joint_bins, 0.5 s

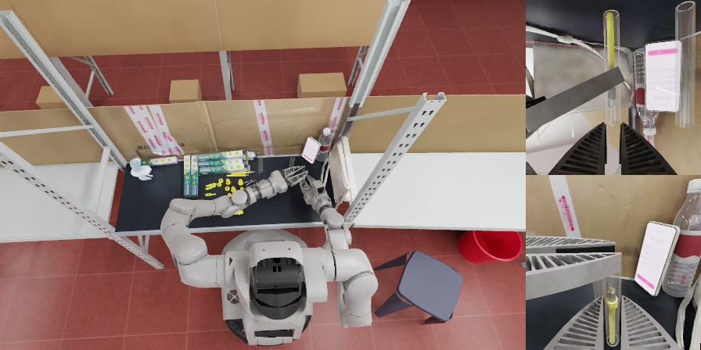R joints -101 -9 3 -126 3 -30 14, 518 -192 87, 87 23 -42, 26 -97 0, 20. L joints 14 30 115 -76 120 43 -1, 518 -184 159, 42 -90 -4, 91 42 3, 19. Camera -173 45 1453, 46 -2 -89, -5 -100 0

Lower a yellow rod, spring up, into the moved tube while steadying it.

128 128 128 128 128 128 128 74 112 155 137 83 131 112 109 45
